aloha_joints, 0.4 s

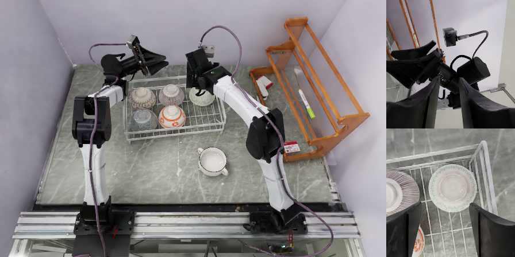R joints 33 131 124 -39 26 25, 520 -34 171, 76 -2 -65, -3 -100 0, 69. L joints -2 134 95 65 64 -110, 524 114 285, 36 -91 21, -14 17 97, 29. Camera -181 36 967, 52 -4 -85, -1 -100 4
[-0.042, 2.339, 1.662, 1.128, 1.112, -1.913, 0.32, 0.583, 2.293, 2.171, -0.686, 0.447, 0.432, 0.75]

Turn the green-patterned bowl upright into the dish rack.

[-0.042, 2.339, 1.662, 1.128, 1.112, -1.913, 0.32, 0.569, 2.313, 2.196, -0.686, 0.486, 0.454, 0.75]
